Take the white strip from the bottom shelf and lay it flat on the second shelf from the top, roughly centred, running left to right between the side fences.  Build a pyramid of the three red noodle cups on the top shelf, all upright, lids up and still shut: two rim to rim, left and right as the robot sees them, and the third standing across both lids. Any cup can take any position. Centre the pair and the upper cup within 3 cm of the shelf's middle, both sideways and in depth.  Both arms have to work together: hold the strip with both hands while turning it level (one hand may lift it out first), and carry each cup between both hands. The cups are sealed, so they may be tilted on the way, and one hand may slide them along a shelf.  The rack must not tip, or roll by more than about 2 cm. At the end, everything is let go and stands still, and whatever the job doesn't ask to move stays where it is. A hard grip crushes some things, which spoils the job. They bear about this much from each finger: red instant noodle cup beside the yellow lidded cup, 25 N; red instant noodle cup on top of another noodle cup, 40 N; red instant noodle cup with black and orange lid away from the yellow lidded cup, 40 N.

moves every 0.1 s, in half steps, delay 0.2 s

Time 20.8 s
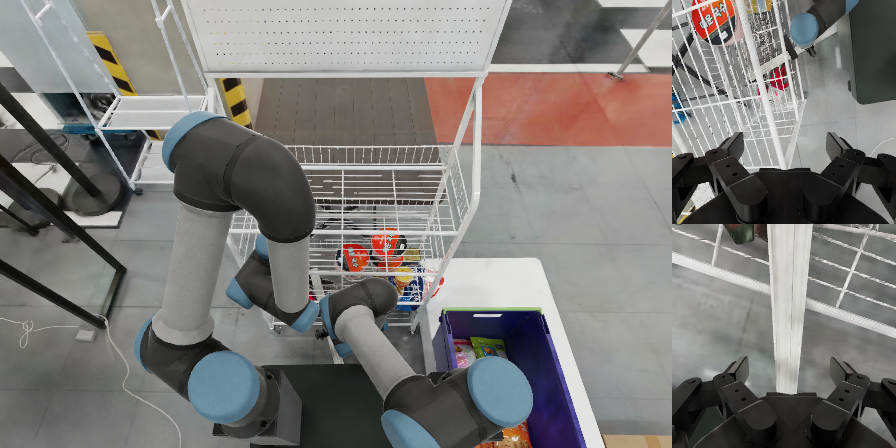C556 R495912369500600501595500530085 L458761375493598521478519404085

R505504494
R505504494
R505504494
R504504495
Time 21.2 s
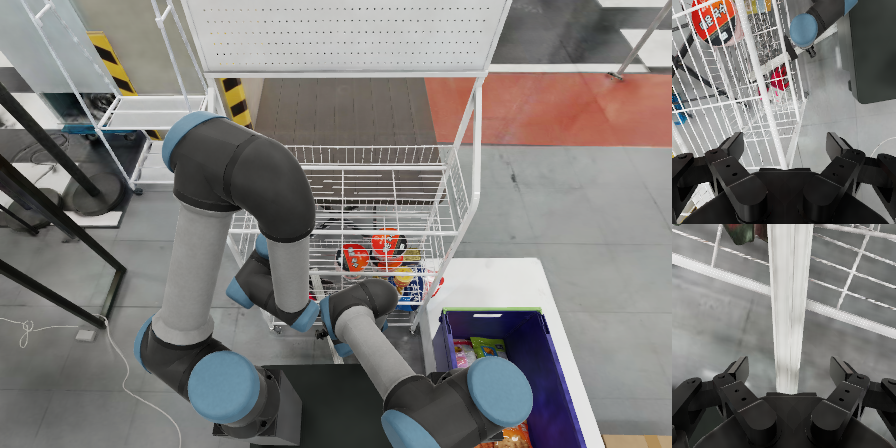C556 R495912369500600501595500530085 L458761375493598521477519405085

R502502497
hold
hold
hold
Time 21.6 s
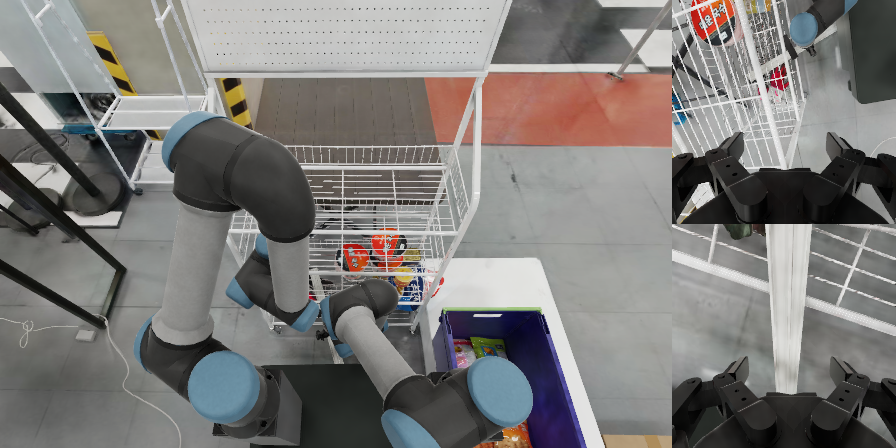C556 R496913368500600500595500530085 L458761375493598521477518404085

hold
R500510500500498500495
R500522500500500500495
R501534498500500500495
R501542498500500500490
R502546497500502500494
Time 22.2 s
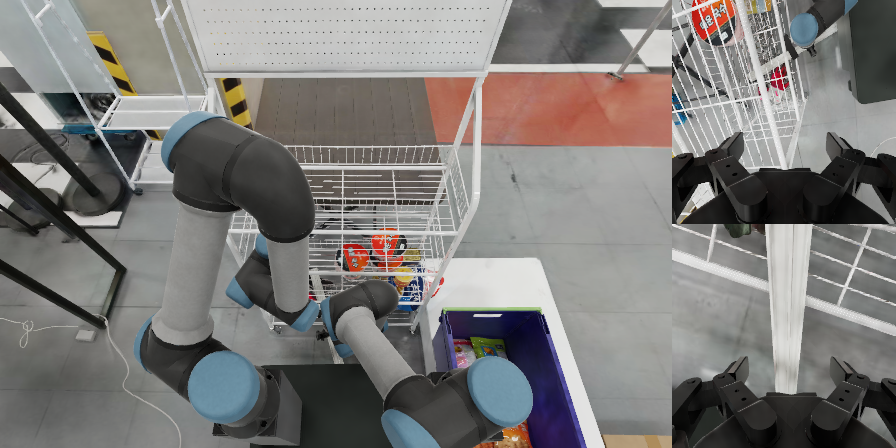C556 R496914368500600500595500531083 L458760375493598521477519404085

R502548497
R502548497500502500491
R502548497502502501494
R501548498
